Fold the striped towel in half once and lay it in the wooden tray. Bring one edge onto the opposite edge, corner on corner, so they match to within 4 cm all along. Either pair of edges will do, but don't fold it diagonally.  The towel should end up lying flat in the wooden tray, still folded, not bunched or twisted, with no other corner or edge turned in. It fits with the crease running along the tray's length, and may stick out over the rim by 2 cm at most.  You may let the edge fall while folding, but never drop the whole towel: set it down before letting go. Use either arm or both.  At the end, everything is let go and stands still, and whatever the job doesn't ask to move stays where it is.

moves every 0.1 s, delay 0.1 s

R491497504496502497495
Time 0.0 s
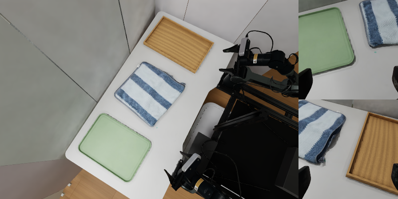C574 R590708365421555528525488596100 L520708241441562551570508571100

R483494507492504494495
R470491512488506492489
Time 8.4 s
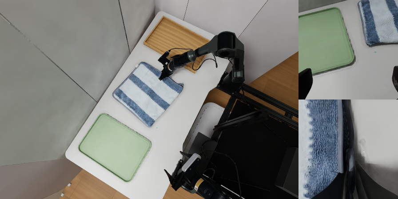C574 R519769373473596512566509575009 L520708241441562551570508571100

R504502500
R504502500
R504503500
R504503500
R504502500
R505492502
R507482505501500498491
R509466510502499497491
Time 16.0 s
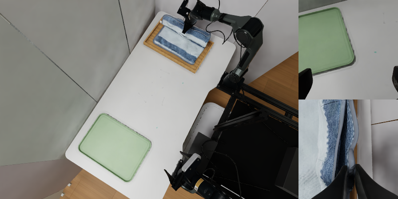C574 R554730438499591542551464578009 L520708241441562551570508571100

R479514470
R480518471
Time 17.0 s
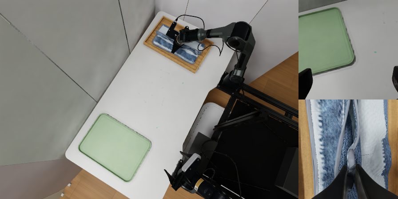C574 R539747417498590545552463577009 L520708241441562551570508571100

R494529485
R498520490
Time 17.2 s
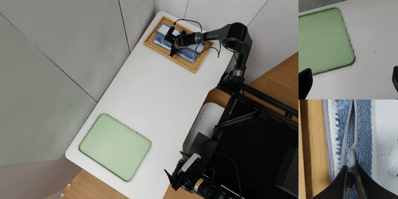C574 R537752415497589545552463577009 L520708241441562551570508571100

R499514492
R500510494499500500530
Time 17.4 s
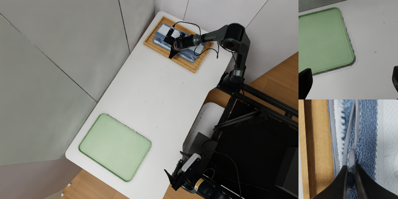C574 R537755414498589545552463577009 L520708241441562551570508571100

R501508495499500500530
R501506496499500500523
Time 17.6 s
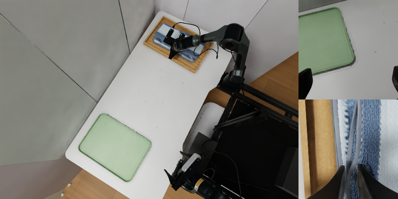C574 R536755413498589545552463577023 L520708241441562551570508571100

R502505497499500500506
R502504497
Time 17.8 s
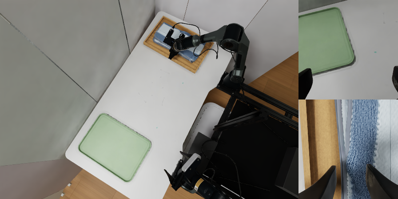C574 R536756413497589545552463577035 L520708241441562551570508571100

R502504497
R502504497
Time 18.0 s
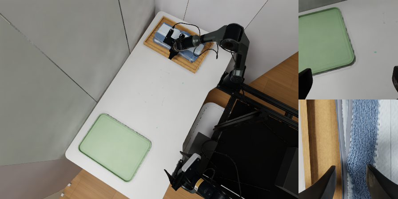C574 R536756413497589545552463577036 L520708241441562551570508571100

R502504497
R502504497
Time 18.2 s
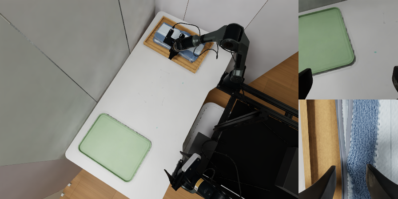C574 R537756413497589545552463577036 L520708241441562551570508571100

R500492495
R497481493
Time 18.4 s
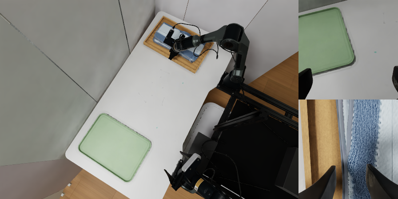C574 R537756413497590544552463577036 L520708241441562551570508571100

R496468485498498502500
R496459479496497504500
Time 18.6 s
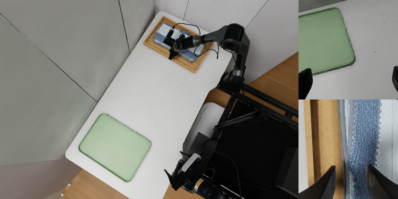C574 R536754412497590544552464578036 L520708241441562551570508571100

R499460469491494507500
R502465462488491509500
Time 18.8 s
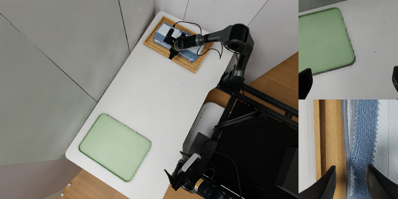C574 R535748408493590542551467579036 L520708241441562551570508571100

R505469457485489510500
R506472455484488510500
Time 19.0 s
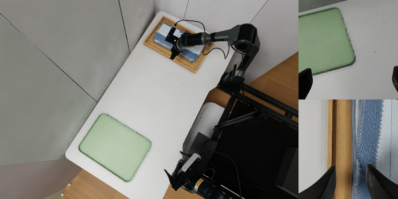C574 R536741401485593534548477585036 L520708241441562551570508571100

R504475459486489510500
R502477464488490510500
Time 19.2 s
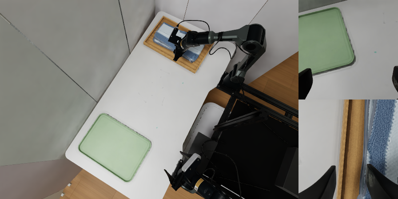C574 R537736394479595524544487589036 L520708241441562551570508571100

R501483472491492508500
R500486478492494507500
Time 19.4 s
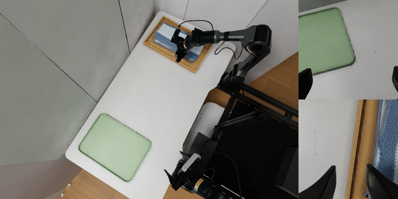C574 R537734391475595520541492591036 L520708241441562551570508571100

R500490485495496505500
R499492488496497504500
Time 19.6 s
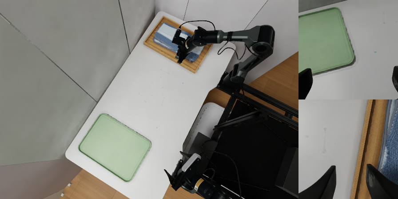C574 R537732387471595515538497592036 L520708241441562551570508571100

R499495493498498503500
R499496496
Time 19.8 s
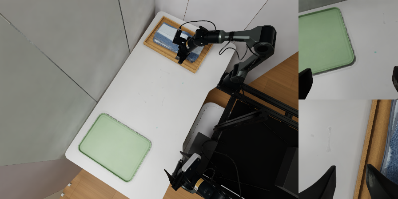C574 R537731386470594513537499593036 L520708241441562551570508571100

R499497497
R499497498
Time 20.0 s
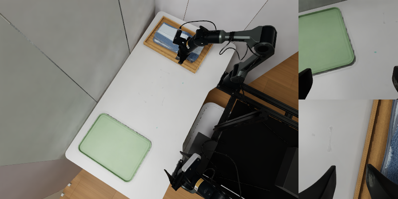C574 R537731386470594513536499593036 L520708241441562551570508571100

R499497498
R499497498
R498497498
R498497498
R499497498
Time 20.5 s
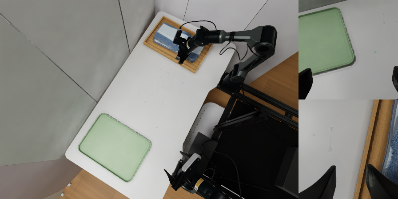C574 R537731385469594513536499593036 L520708241441562551570508571100

R499498499
R499498499
R499498499
R499498499
R499498499
hold
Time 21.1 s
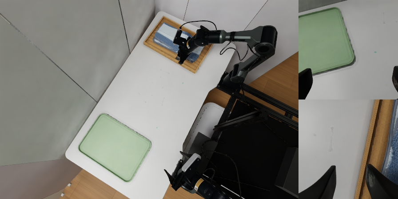C574 R537731385469594512536500593036 L520708241441562551570508571100

hold
hold
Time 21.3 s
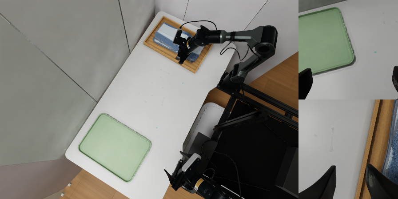C574 R537731385468594512536500593036 L520708241441562551570508571100

hold
hold
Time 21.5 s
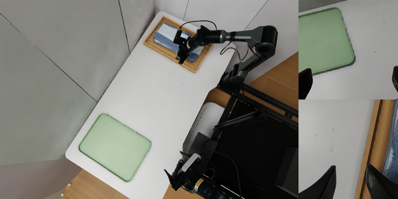C574 R537730385468594512536500593036 L520708241441562551570508571100

hold
hold
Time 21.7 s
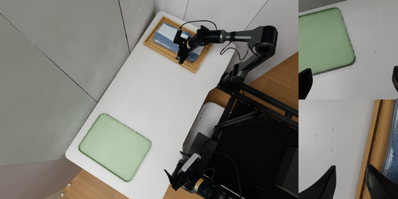C574 R537730385468594512536500593036 L520708241441562551570508571100

hold
hold
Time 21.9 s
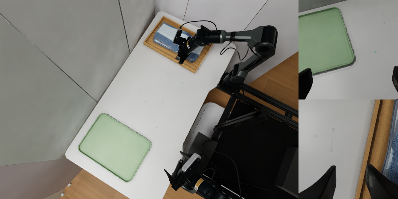C574 R537730385468594512536500593036 L520708241441562551570508571100

hold
hold
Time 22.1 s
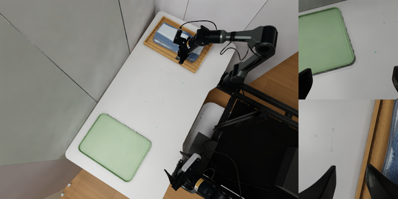C574 R537730385468594512536500593036 L520708241441562551570508571100

hold
hold
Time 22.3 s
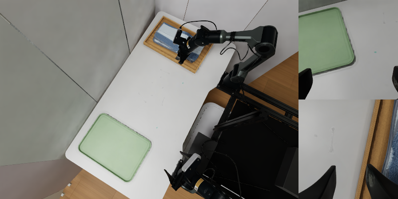C574 R537730385468594512536500593036 L520708241441562551570508571100

hold
hold
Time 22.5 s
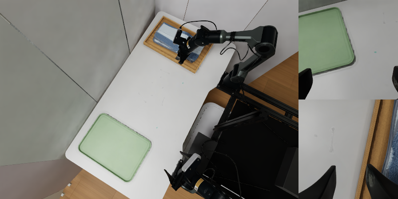C574 R537730385468594512536500593036 L520708241441562551570508571100

done
